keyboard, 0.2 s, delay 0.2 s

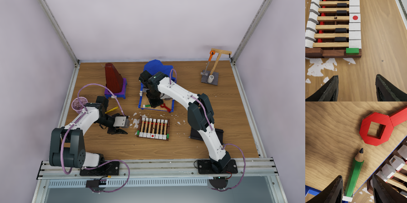R 0 878 485, -8 100 4, 36 7 -93, 34. L -148 880 333, 70 71 -9, -12 -1 -99, 43. Camera 968, -1 87 50, 100 1 0

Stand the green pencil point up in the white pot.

R> a1 f5 w1
